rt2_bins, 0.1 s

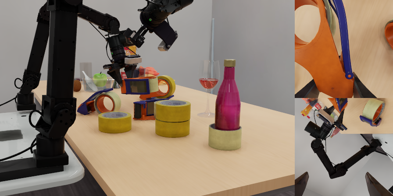R 305 -75 302, -5 93 -37, -70 -30 -65, 87. L 382 226 100, 15 -31 -94, -95 -29 -5, 44. Camera -103 -1048 288, 41 89 -18, 91 -42 0

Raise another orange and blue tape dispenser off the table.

0 128 128 128 128 128 128 1 123 122 133 123 115 123 255
